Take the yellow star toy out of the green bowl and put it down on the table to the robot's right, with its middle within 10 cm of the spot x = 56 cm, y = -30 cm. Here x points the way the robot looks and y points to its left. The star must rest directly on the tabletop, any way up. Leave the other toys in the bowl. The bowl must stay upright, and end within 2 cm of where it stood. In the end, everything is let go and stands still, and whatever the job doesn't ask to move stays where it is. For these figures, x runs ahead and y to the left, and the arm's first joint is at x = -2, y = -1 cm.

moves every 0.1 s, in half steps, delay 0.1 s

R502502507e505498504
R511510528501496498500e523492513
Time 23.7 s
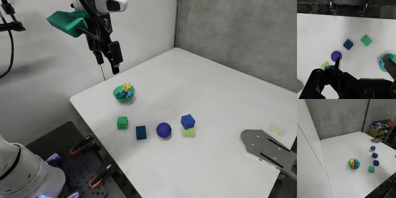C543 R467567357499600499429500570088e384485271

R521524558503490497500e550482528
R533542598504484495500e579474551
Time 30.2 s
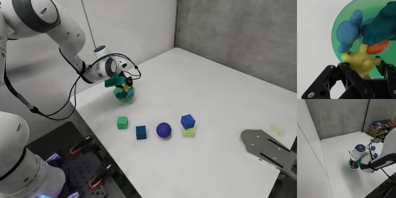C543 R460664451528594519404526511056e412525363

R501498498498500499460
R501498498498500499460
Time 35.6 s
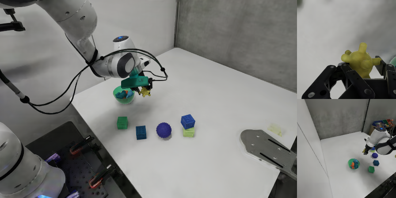C543 R493643413523597512403521511055e430501339

R545486434499496510490
R535488447500496508490
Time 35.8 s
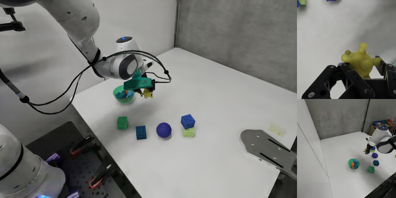C543 R496642409522597512403520511055e432501337

R536488444500496508490
R539488440499496510490
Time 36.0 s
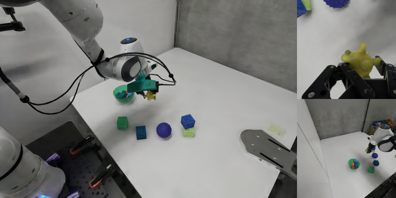C543 R500642404521597511403520510055e434500335

R544488431499496510490
R534488445497496510490
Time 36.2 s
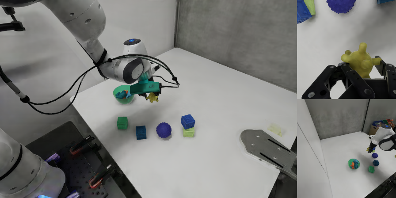C543 R504642400520597511402519510055e436500333

R537486440497496510490
R537486440497496510490
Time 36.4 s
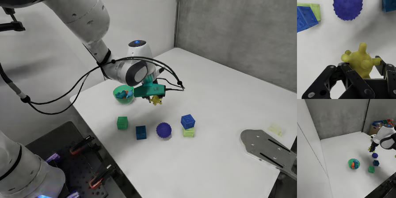C543 R508642395519598510402518510055e438499330

R541486433497496512490
R531488446497496510490
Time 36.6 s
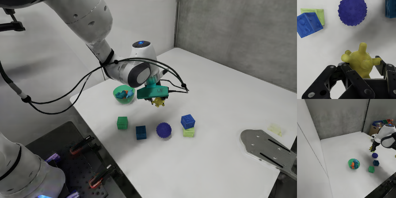C543 R511641391518598510402517510055e440499328

R536488444499496510490
R538488444499496510490
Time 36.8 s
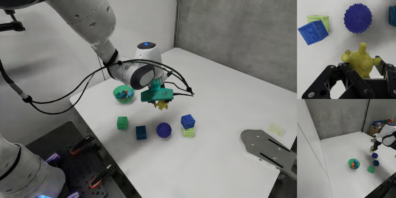C543 R515641385517598509402517509055e442499326

R547488436499496512490
R538488450499496510490
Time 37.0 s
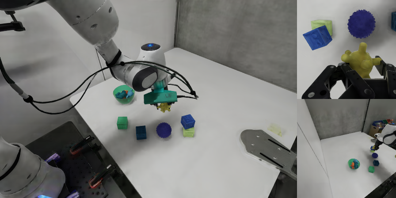C543 R517641382517598508402516509055e443498325

R543486450499496510490
R545488450499496510490
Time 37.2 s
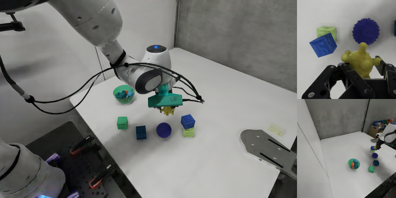C543 R522641375515599507401514509055e445498322

R551488443499496510490
R543490458499496510490
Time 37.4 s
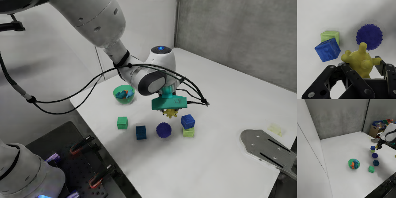C543 R525641371514599506401514508055e446498320

R546492454501498511490
R550496454501496511490
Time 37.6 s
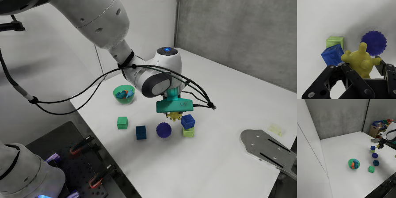C543 R529640366513599505401513508055e447498319

R556498447501496511490
R548502459501496511490
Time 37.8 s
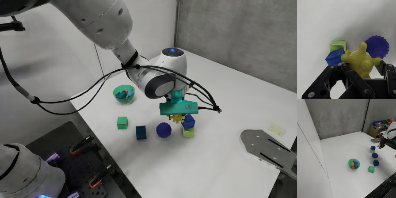C543 R531639363512599505401512508055e448498317

R551508458501496511490
R555512457501496511490
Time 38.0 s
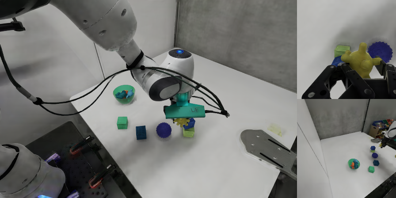C543 R536639357511599504401511508055e450499315

R561516450501496511490
R552514462501496511490
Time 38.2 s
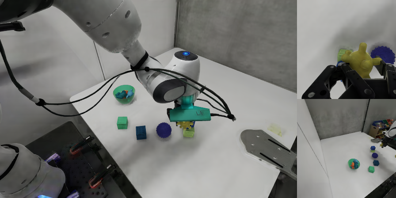C543 R539639353510599503401510508055e451500314

R555522459501498511490
R557530458503496511490
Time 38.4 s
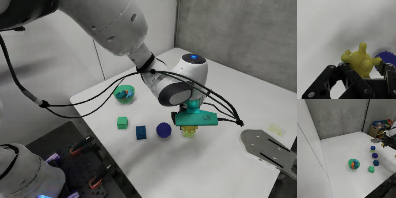C543 R543640348509600502401509508055e454501313

R563536451503496511490
R552532462504496509490
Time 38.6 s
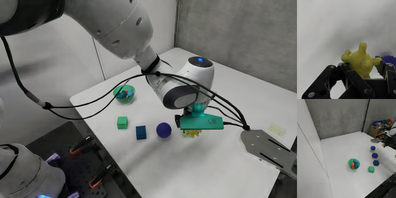C543 R545641345508600501401508508055e455502312

R548550470502498509490
R542566476502498509490
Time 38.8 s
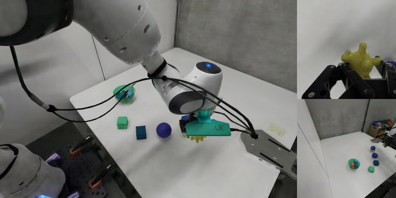C543 R550644340507600501401507508055e459505311

R541582478501496511490
R535568485504496509490
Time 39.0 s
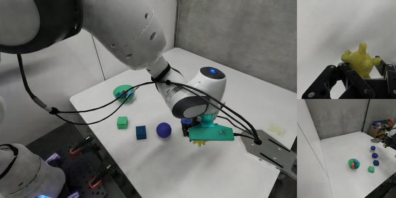C543 R551647337506600500400506508055e462508311

R532576490504496509490
R526582497504496509490
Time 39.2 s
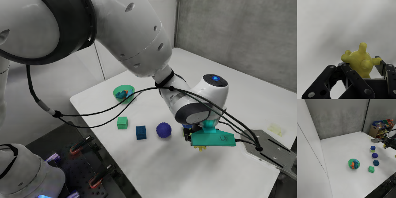C543 R553653335504600499400504507055e465512312

R522590504504498509490
R521578508504498507490
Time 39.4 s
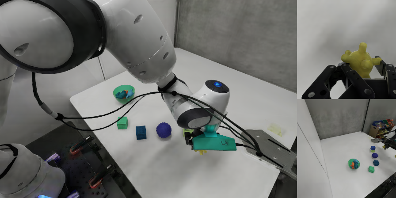C543 R554658334503600498400503507055e468515312

R520574510505498505490
R520564510505498504490
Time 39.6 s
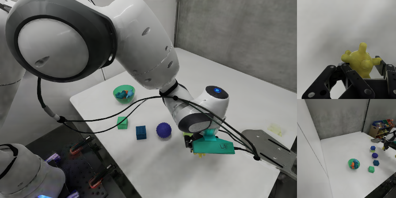C543 R554664333501600497400501507055e470519313

R520558510508498502490
R520550510508498500490
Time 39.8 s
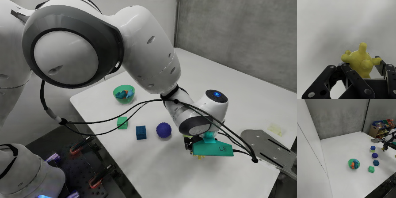C543 R554668333500600497400500507055e472522313

R518544509508498500490
R518538511508498500490
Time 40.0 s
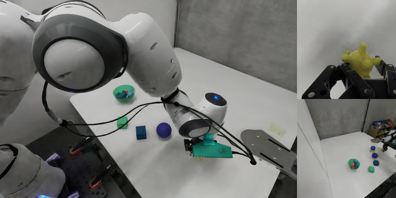C543 R554670333500600496400500506055e473524314

R516534511508498500490
R516530511508500500490
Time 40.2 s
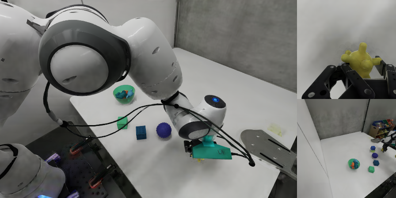C543 R554673333500600496400501506055e474526314

R516530511508500502490
R515530512508500502490
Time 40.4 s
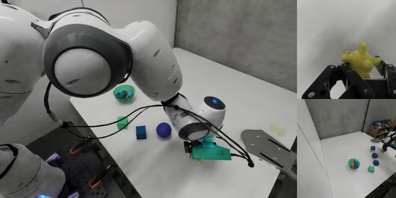C543 R554675333500600496400501506055e474527314

R516524511508500502490
R514520510508500500490
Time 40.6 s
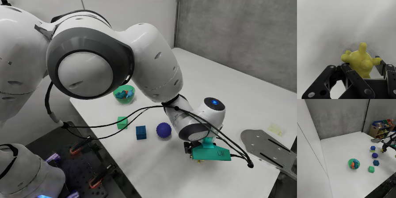C543 R555676333500600496400501506055e475528314

R512514509508500500490
R512512509508500500490
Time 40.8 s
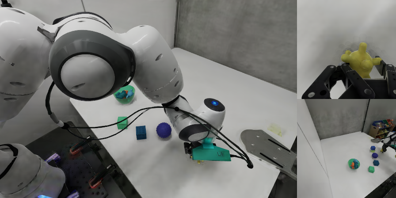C543 R555677333500600496400501506055e475529315

R512510509508500502490
R512510509508500502490
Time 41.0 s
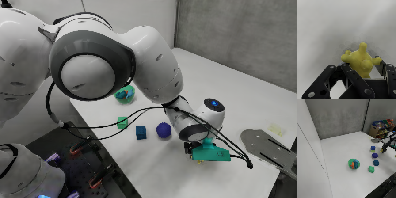C543 R555677333501600497400501506055e475529315

R510510509508498502490
R504508507
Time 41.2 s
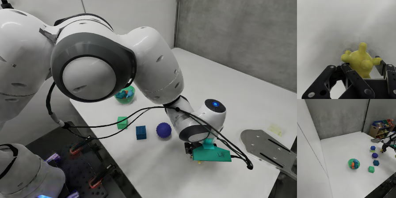C543 R556677334501600498400501507055e476530314

R501504504
hold
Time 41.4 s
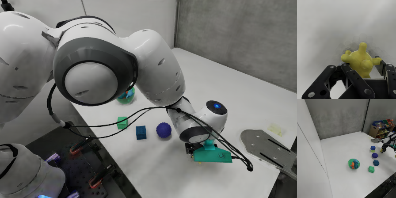C543 R556678334500600500400500506055e476531313

R497498503
R497498503
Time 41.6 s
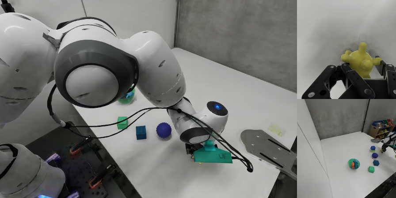C543 R557678334500600500400500506055e477531313

R496498501
R496498499
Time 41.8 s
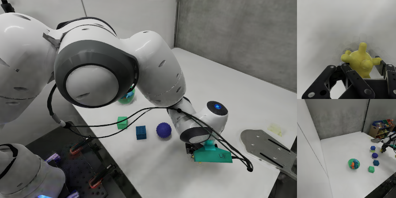C543 R557678335500600501400500506055e477531313

R497498497
R497498497
R497498497
hold
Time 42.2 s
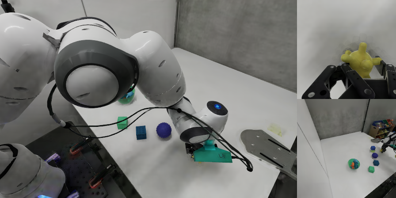C543 R557678335500600501400500506055e477531313

hold
R499502498498500499533
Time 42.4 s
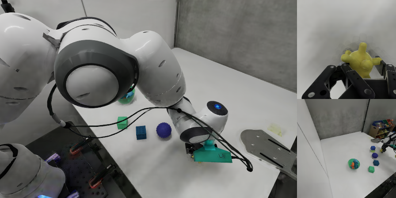C543 R556678335500600500400500506055e477531313

R501506498498500499533
R501510498498500499533
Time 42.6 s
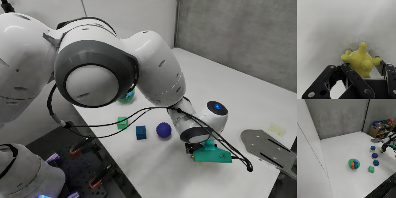C543 R556678335500600500400500506060e477531313

R501514498498500499524
R501514498498500499514
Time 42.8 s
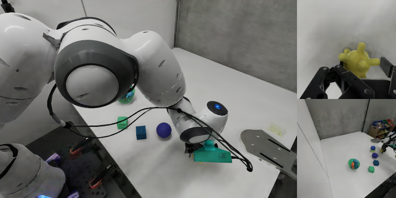C543 R556679335499600500400499506079e477531313

R502512499498500499505
R504510499
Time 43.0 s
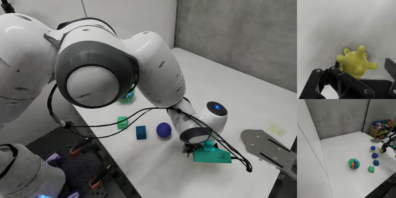C543 R556679335499600500400499506088e477532313

R504508499
R504508499
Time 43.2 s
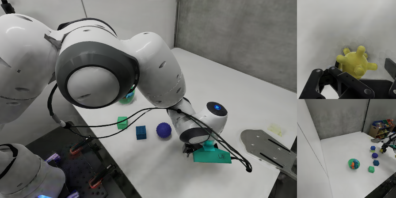C543 R556679335499600500400499506088e477532313

R504508499
R504506499
R502506499
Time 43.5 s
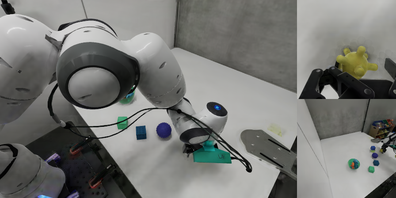C543 R556680335499600500400499506088e477532313

R502502501
hold
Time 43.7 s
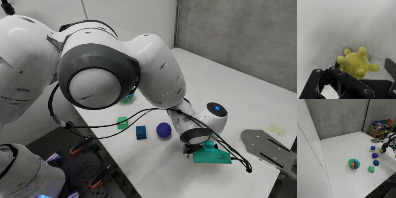C543 R556680334499600500400499506088e477533313

hold
hold
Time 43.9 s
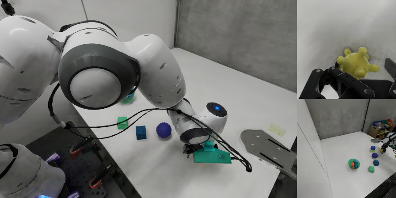C543 R556680335499600500400499505088e477533314

hold
hold
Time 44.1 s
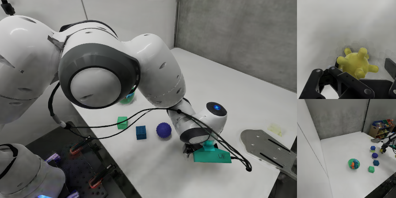C543 R556680335499600500400499505088e477533314

hold
hold
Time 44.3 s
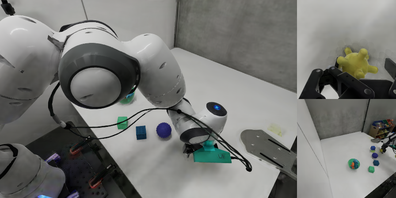C543 R556680335499600500400499505088e477533314

hold
R500474500
R500450500
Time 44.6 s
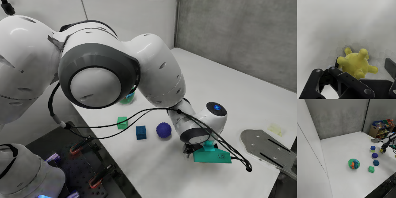C543 R556680335499600500400499505088e477533314

R498408499
R494370498
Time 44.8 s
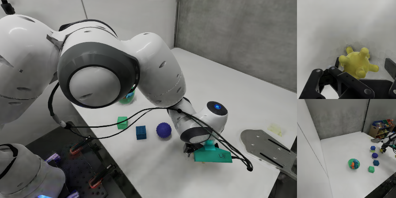C543 R558678335500600500400500506088e476532314

R485346496
R475336493
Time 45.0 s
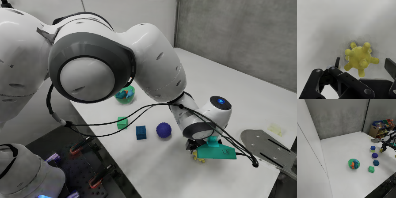C543 R560671336501600500400501506088e475527313

R467378491
R463426490
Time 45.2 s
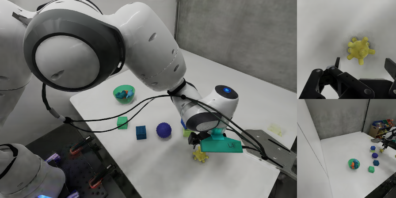C543 R561659336501600501400501506088e471521312

R464470488
R468494489
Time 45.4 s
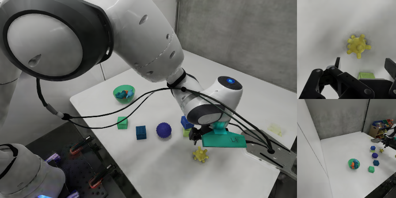C543 R560653336501600501400501506088e469516311

R472500488
R481496493
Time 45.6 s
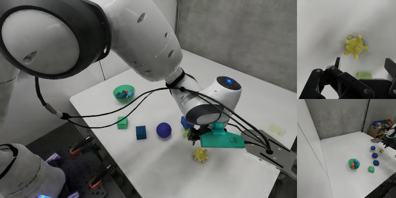C543 R558654335500600500400500506088e468516311

R493490496
R498486499
